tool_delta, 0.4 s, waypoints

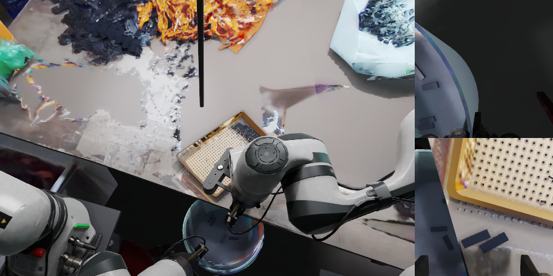R 96 829 158, -3 100 -5, 56 5 83, 89. L -24 906 27, 24 94 23, -68 33 -65, 5. Camera 851, 1 92 39, 100 -1 0

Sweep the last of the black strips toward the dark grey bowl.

R511497519500502498500 L501498500501501501495
